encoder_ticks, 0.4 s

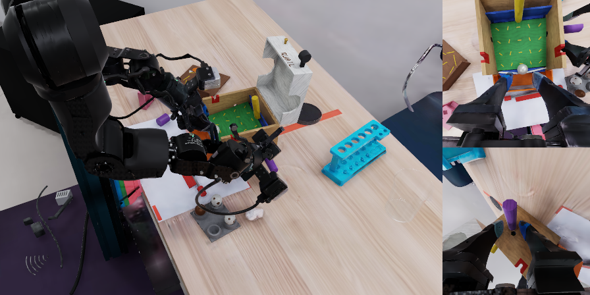R joints 7 -6 18 66 74 -25 -38, 345 -90 58, 65 44 -63, -72 8 -69, 29. L joints 4 -8 39 96 -3 28 51, 260 18 92, 59 -13 -80, -22 -98 0, 36. Camera -18 -644 771, 29 62 -73, 91 -43 0
2132,1976,2249,2794,2891,1765,1614,29,2098,1960,2493,3145,2015,2364,2623,36

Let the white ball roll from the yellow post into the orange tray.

2132,1976,2249,2794,2891,1765,1614,30,2095,1967,2491,3115,2006,2358,2600,37
